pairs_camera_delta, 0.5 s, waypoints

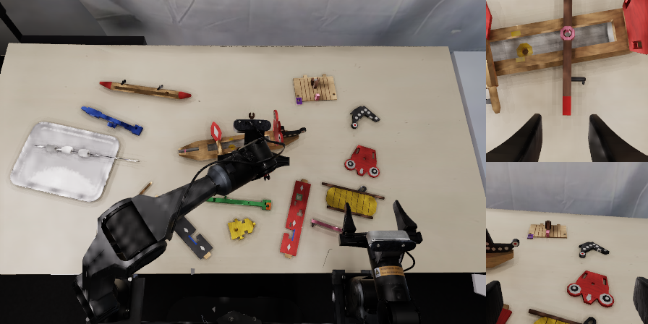R 281 101 767, -1 -83 56, 100 -4 -5, 97. L 23 -5 881, -1 0 100, 100 2 1, 31. Camera 933, 2 -34 -94

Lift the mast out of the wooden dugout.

L: position x=-1 y=+8 z=+56 rotation rx=+0.5 ry=+0.1 rz=+0.5 grip=-1
